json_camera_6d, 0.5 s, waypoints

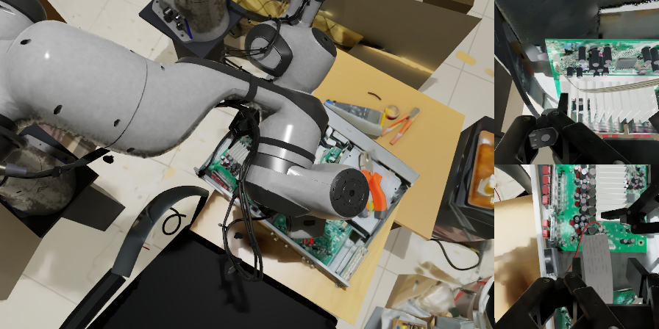R 57 49 878, -25 3 97, 70 -69 20, 52. L -9 -16 970, -47 67 58, 72 67 -19, 77. Camera 959, 0 -28 -96
{"right": {"position": [0.057, 0.049, 0.878], "rotation": [-0.671, -0.725, -0.152, 0.698, -0.688, 0.199], "gripper": 0.052}, "left": {"position": [-0.009, -0.016, 0.970], "rotation": [0.518, -0.328, 0.790, 0.717, 0.671, -0.191], "gripper": 0.077}}

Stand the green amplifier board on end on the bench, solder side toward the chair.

{"right": {"position": [0.034, 0.062, 0.829], "rotation": [-0.695, -0.716, -0.070, 0.694, -0.692, 0.198], "gripper": 0.052}, "left": {"position": [-0.009, -0.015, 0.970], "rotation": [0.519, -0.328, 0.789, 0.716, 0.671, -0.192], "gripper": 0.037}}
